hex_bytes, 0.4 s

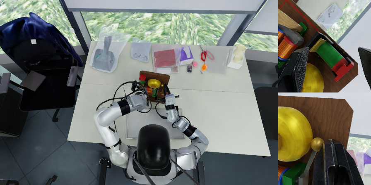R 137 794 402, -17 -23 96, 98 -9 16, 0. L -8 783 392, -6 59 81, -58 -68 45, 59. Camera 1038, -1 91 41, 100 1 0

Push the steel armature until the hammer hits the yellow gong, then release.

80C7BB822800800800FFF8027FE8038008008004AA
